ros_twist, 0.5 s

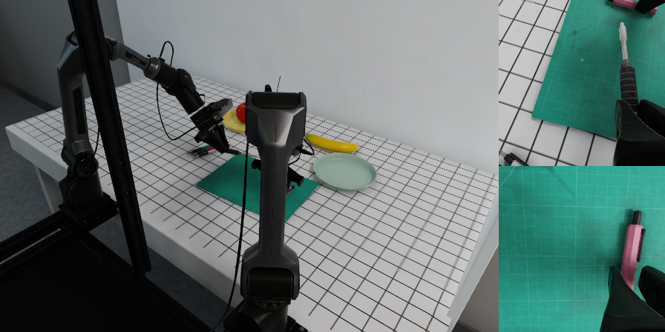R 333 -89 37, 24 2 -97, 9 -100 0, 24. L 334 112 90, 17 -60 -78, -95 -31 4, 13. Camera -351 -530 668, 64 51 -56, 63 -78 1

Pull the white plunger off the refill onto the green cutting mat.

right_twist: {linear: {x: -0.002, y: 0.050, z: 0.041}, angular: {x: -0.13, y: -0.28, z: 1.08}}
right_gripper: {position: 0.024}
left_twist: {linear: {x: -0.010, y: 0.000, z: -0.001}, angular: {x: -0.01, y: 0.00, z: -0.04}}
left_gripper: {position: 0.000}
